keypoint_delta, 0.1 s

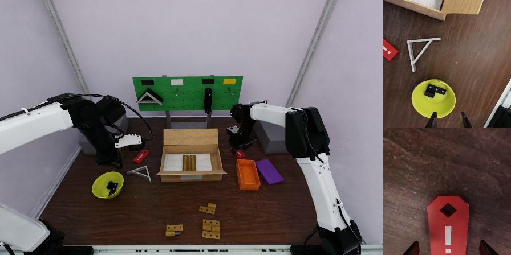R 234 640 609, -3 100 4, 90 1 44, 62. L -243 475 390, 16 98 8, 33 2 -94, 24. Camera 664, 0 63 77, 100 0 0

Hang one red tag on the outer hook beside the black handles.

R500509499498500494506501498 L500500500500500500500500500
